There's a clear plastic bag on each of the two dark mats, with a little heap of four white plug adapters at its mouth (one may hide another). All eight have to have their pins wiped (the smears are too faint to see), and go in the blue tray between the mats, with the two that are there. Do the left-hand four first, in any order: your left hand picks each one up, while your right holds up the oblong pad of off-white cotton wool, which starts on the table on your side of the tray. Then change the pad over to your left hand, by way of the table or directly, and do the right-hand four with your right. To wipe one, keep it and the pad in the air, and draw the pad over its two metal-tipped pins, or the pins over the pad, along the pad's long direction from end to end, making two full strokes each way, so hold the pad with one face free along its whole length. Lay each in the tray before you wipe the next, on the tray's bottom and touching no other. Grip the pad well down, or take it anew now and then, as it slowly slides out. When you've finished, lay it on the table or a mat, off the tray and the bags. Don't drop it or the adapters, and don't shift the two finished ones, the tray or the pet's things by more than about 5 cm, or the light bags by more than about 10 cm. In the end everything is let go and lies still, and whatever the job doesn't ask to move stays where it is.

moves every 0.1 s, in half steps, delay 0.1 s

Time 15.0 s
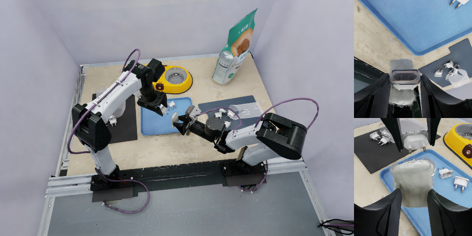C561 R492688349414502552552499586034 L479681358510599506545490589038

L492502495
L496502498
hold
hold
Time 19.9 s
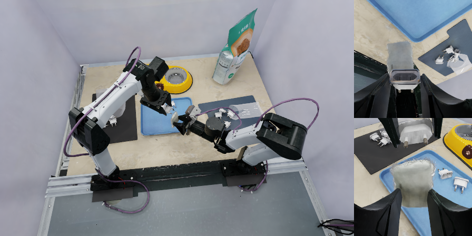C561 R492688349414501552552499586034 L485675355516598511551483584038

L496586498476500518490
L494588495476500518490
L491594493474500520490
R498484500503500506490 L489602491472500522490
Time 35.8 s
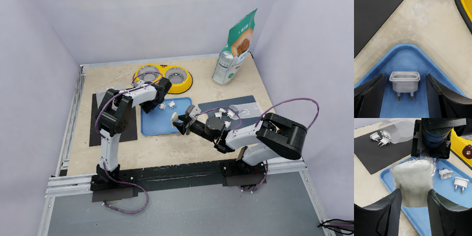C561 R492688349414501552552499586034 L453719390446573542563502577054

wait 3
L508474499507502495500
L510448495511504491500
L515428493515504489500
L515408493519504486500
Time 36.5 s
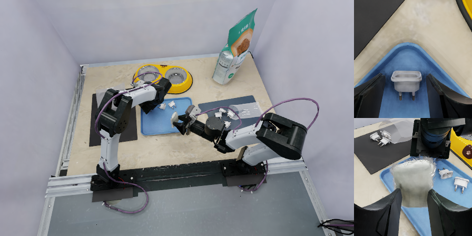C561 R492688349414501552552499586034 L453718389447573542563501577055

L488388481513480471509
L457382460500458456509
L419386439496438437506
L392386430500426428500
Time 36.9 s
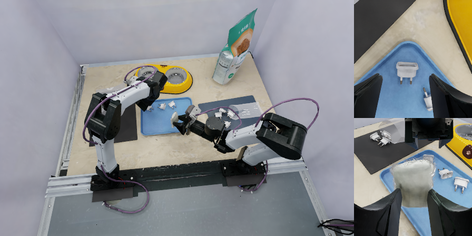C561 R492688349414501552552499586034 L451705387453578542555488583063

L379404419501424424500
L382432409499426426500
L385478411494434431500
L387512418489442439500
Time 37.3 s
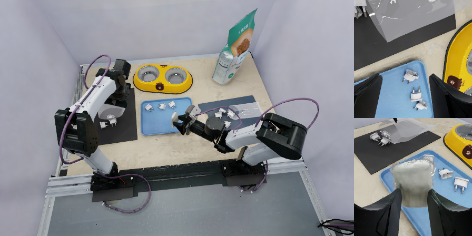C561 R492688349414501552552499586034 L430689381465588531515472595064

L394544428489456449500
L399556443494466457500
L404572455497480466500
L404576471504488472500
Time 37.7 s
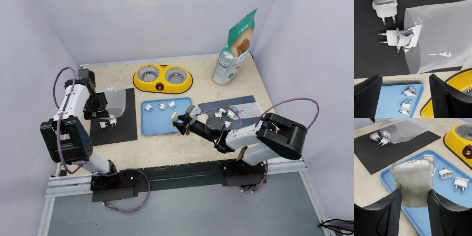C561 R492688349414501552552499586034 L405696366482598513471482594064

L425582485502496478500
L445594491496502480500
L478568500497510486500
L497534506503512492500
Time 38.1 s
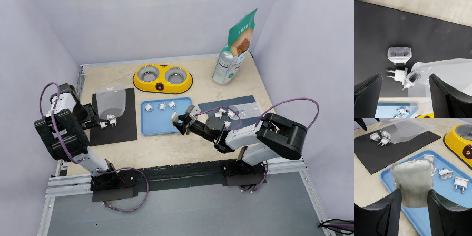C561 R492688349414501552552499586034 L391710360492599507459490591064

L507504511506512497500
L505494510508508499500
L507494507506508499500
L507496507506508499500
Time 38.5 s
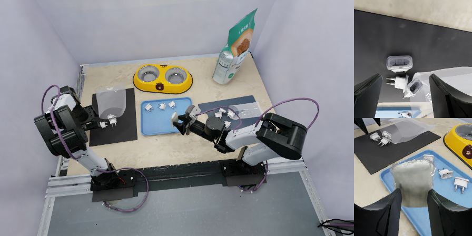C561 R492688349414501552552499586034 L391713361494600508461491592064

L506496503504506498500
L506496501
L504496500
L502496500
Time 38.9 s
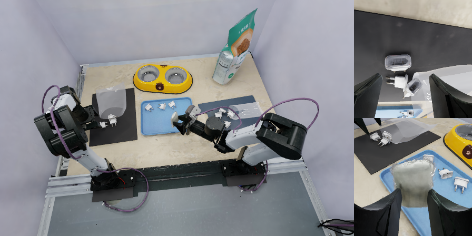C561 R492688349414501552552499586034 L391713362495599509463490592064

L500496500
hold
hold
hold
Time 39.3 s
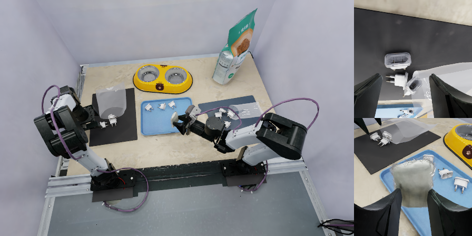C561 R492688349414501552552499586034 L391712362496599510464489593064

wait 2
L504506498496500498500
L508512499494502497500
L509528495490502495500
L507542493487500493500
L507554489483500490500
L509558487481500490500
L507548489483500490500
